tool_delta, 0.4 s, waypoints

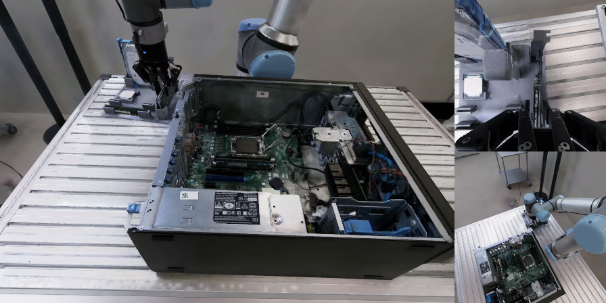R -179 394 627, 3 99 14, 99 0 -16, 27. Camera 468, 3 72 69, 100 -4 0

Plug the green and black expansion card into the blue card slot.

R500500510500500500499
